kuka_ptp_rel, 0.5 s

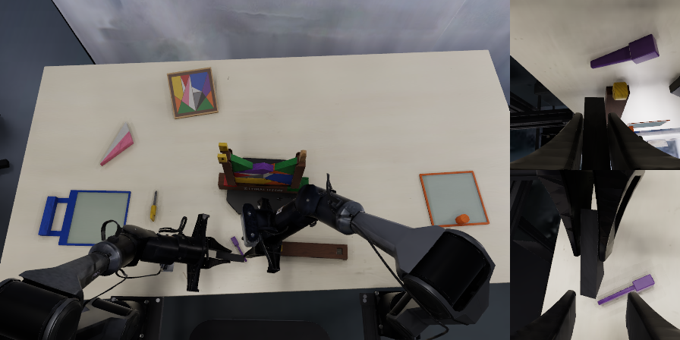R joints 45 98 -48 59 44 -92, 146 24 101, -23 59 -77, 97 10 -21, 34. L joints -14 86 -15 -84 50 -27, 128 83 80, -6 -74 -67, 99 -13 6, 15. Camera 7 6 907, 37 0 -93, -3 -100 -1

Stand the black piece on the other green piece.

R: PTP_REL {A1 0.06, A2 0.40, A3 -0.22, A4 0.25, A5 0.03, A6 -0.23}
R: GRIP(33.6)
L: PTP_REL {A1 2.65, A2 1.71, A3 1.59, A4 -3.43, A5 2.46, A6 -9.35}
L: GRIP(0.0)
